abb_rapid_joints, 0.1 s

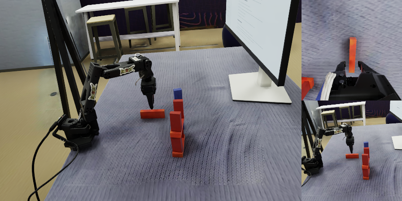R joints -39 28 -23 84 -119, 194 150 59, 3 2 -100, -12 99 2, 25. Camera 385 -541 483, -23 84 -50, 97 20 -12
MoveAbsJ [-38.8,27.6,-23.3,83.5,-119.4], vmax, fine, tool0;
g_MoveTo 25.3;

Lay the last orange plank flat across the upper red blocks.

MoveAbsJ [-39.8,30.7,-26.3,85.4,-120.3], vmax, fine, tool0;
g_MoveTo 25.6;
